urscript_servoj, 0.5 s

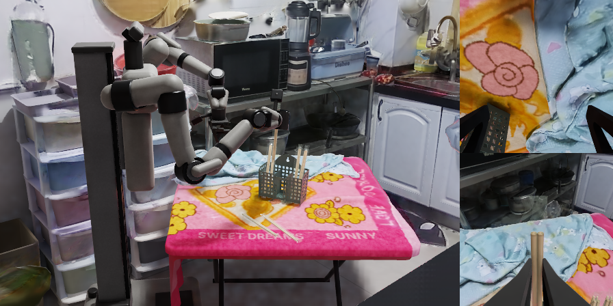R joints -7 8 -24 -123 1 45 -47, 499 112 310, 33 91 -27, 94 -35 -3, 9. L joints -46 85 -58 -129 -45 -48 -58, 291 227 200, -1 1 -100, -1 100 1, 89. Camera 37 -1744 871, 14 93 -34, 99 -15 0
servoj([-0.1257, 0.1437, -0.4137, -2.1393, 0.0165, 0.7838, -0.8168]) # right
rq_move(229) # right
servoj([-0.8070, 1.4837, -1.0049, -2.2576, -0.7856, -0.8455, -1.0162]) # left
rq_move(3) # left

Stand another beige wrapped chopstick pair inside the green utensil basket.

servoj([-0.0790, 0.1054, -0.4290, -2.1328, 0.0174, 0.7516, -0.7748]) # right
rq_move(255) # right
